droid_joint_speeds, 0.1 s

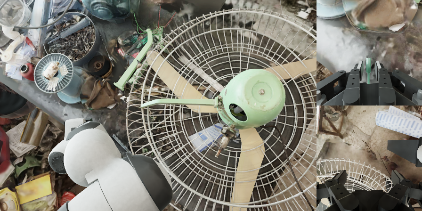R joints 0 -40 1 -153 0 113 45, 336 -304 318, 1 -1 -100, -100 -1 -1, 85. L joints 15 27 23 -132 -91 160 70, 404 659 27, 41 6 -91, 11 -99 -1, 24. Camera 260 234 1140, 21 16 -96, 5 -99 -15

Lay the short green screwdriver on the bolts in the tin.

[0.00, 0.00, 0.00, 0.00, 0.00, 0.00, 0.00, 0.00, 0.00, -0.01, 0.00, 0.00, 0.01, -0.01, -0.01, 0.72]
